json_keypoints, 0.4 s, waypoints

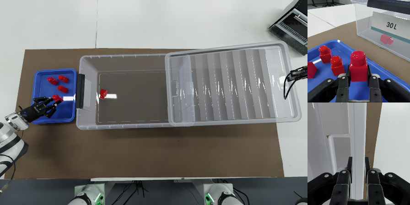R 640 -630 259, 0 -12 -99, 4 -99 12, 21. L 582 549 76, 62 -66 -42, -71 -70 4, 32. Camera 427 10 879, 17 -1 -99, -1 -100 1
{"right": {"points": [639.6, -615.3, 378.6, 639.2, -609.5, 257.0, 640.8, -649.8, 261.8]}, "left": {"points": [507.6, 627.8, 126.3, 563.9, 530.6, 76.7, 600.9, 566.9, 74.8]}}

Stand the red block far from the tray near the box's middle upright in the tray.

{"right": {"points": [639.6, -615.5, 378.8, 639.6, -619.9, 258.5, 640.4, -639.7, 260.8]}, "left": {"points": [522.4, 636.9, 99.3, 594.0, 548.4, 59.9, 608.4, 562.3, 59.9]}}
